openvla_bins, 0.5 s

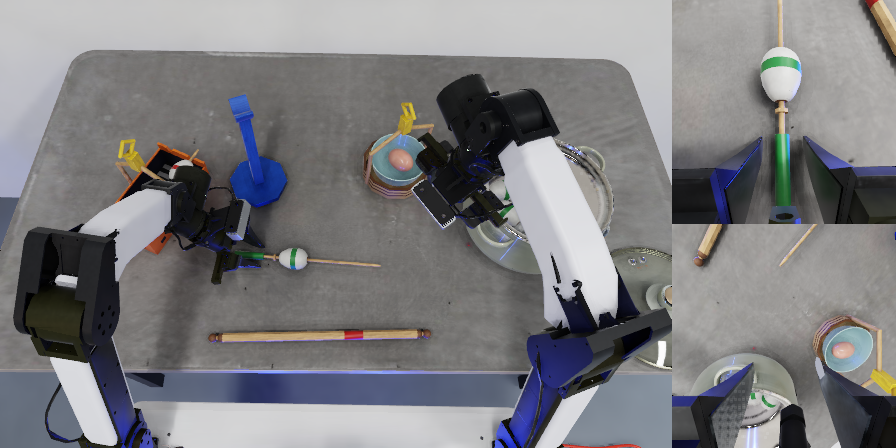R 173 -40 730, -6 31 95, -59 -78 22, 57. L -154 61 904, 62 40 67, -13 90 -42, 38. Camera 852, 2 -45 -89

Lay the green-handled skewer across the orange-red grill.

128 128 128 128 128 128 168 128 128 128 128 128 129 0
